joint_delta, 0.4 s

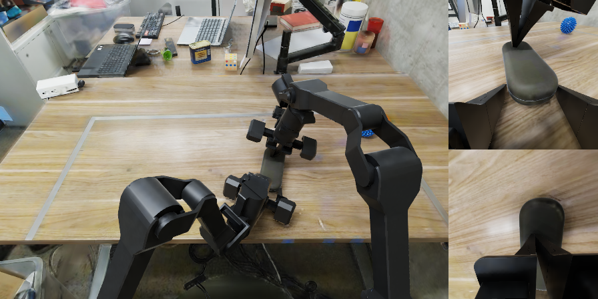R joints 14 126 104 -57 -9 29, 451 -114 49, 14 20 -97, -24 -94 -23, 0. L joints -49 125 47 58 -18 -6, 365 -90 12, 81 -47 -34, -50 -86 0, 61. Camera -75 25 632, 69 0 -73, -1 -100 -2

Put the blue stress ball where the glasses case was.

R460512613389497461541 L500500500500500500460
